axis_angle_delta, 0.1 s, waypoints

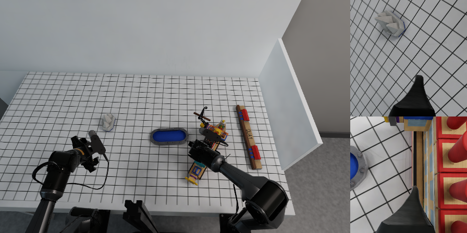R 284 -175 122, 44 -24 -87, -51 -86 -2, 65. L 229 299 201, 53 1 -85, -72 -53 -45, 62. Camera -101 -35 988, 54 0 -84, 3 -100 2

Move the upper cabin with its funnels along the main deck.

right position: 0.2 -0.5 -1.1; rotation: -0.85 0.05 0.52 3.0; gripper: 6.1
left position: 0.1 0.0 0.0; rotation: -0.11 0.99 0.07 0.6; gripper: 6.2
